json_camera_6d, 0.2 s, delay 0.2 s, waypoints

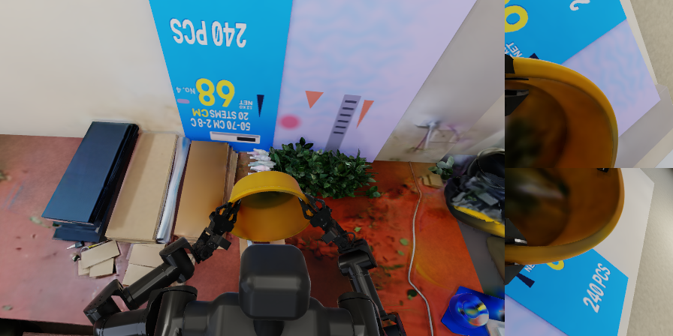R 191 109 1112, -66 -73 15, 69 -67 -26, 13. L -60 120 1094, 56 -80 22, 72 60 34, 9. Camera 1350, 2 -56 -83
{"right": {"position": [0.191, 0.109, 1.112], "rotation": [-0.293, 0.073, -0.953, 0.689, -0.675, -0.264], "gripper": 0.013}, "left": {"position": [-0.060, 0.120, 1.094], "rotation": [0.408, 0.032, -0.913, 0.724, 0.597, 0.345], "gripper": 0.009}}

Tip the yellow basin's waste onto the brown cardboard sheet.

{"right": {"position": [0.224, 0.088, 1.131], "rotation": [-0.317, -0.212, -0.924, 0.678, -0.732, -0.064], "gripper": 0.000}, "left": {"position": [-0.029, 0.098, 1.116], "rotation": [0.391, -0.251, -0.885, 0.739, 0.659, 0.140], "gripper": 0.000}}
